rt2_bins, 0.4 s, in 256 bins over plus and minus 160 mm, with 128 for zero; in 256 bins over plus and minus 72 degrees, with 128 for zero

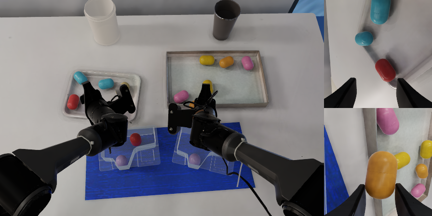R 356 -111 100, 60 -13 -79, 80 -3 60, 31. L 377 215 104, 62 46 -64, -60 -25 -76, 45. Camera 9 1 855, 42 1 -91, 0 -100 -1

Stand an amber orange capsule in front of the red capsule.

0 94 196 141 81 132 188 186 164 144 117 77 119 189 139
